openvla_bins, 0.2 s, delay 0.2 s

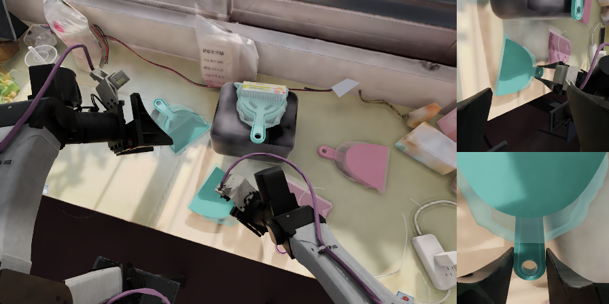R 59 171 676, -44 10 89, 54 -77 36, 35. L -156 -21 553, 71 -9 70, 68 -15 -72, 82. Camera 702, 0 -43 -90

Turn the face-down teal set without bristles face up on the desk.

128 119 112 128 127 131 0 128 128 128 128 128 128 241
